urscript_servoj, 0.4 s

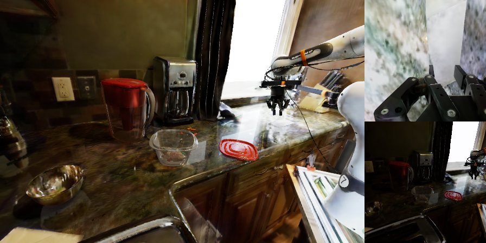R joints 57 -51 -116 -94 -49 100 -97, 597 134 60, -16 -20 -97, -63 -73 26, 38. Camera -506 374 366, 87 31 -37, 35 -94 4
servoj([0.9889, -0.8938, -2.0257, -1.6492, -0.8599, 1.7412, -1.6895])
rq_move(145)

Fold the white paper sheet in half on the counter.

servoj([0.7569, -0.8363, -1.8326, -1.7462, -0.8332, 1.8109, -1.7547])
rq_move(31)
